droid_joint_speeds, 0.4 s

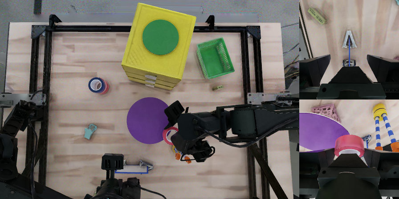R joints 5 87 61 -30 -15 -24, -75 -81 150, -31 53 -79, -84 -54 -4, 58. L joints -31 124 113 -80 1 -29, -218 109 127, 0 1 -100, 100 -3 0, 78. Camera 1 3 699, 8 -2 -100, 0 -100 2

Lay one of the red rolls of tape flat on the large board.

[-0.06, 0.28, 0.24, 0.00, -0.02, 0.04, 0.42, 0.00, 0.00, 0.00, 0.00, 0.00, 0.00, 0.00]
